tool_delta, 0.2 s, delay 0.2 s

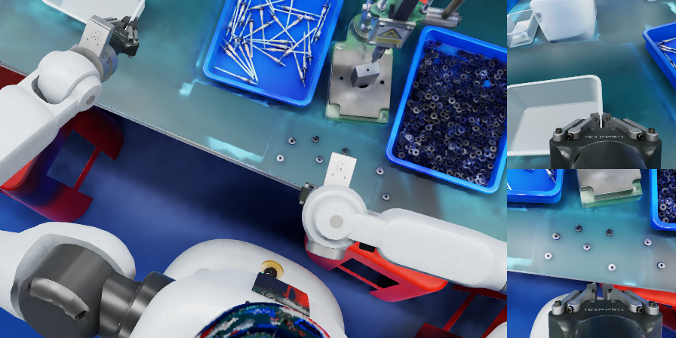R 134 1184 160, 7 97 25, 96 0 -27, 10. L -237 1172 511, 22 70 68, 88 17 -45, 3. Camera 1241, 0 99 17, 100 0 0

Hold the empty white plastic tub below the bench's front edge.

R500500500500500500499 L502500497500500501497
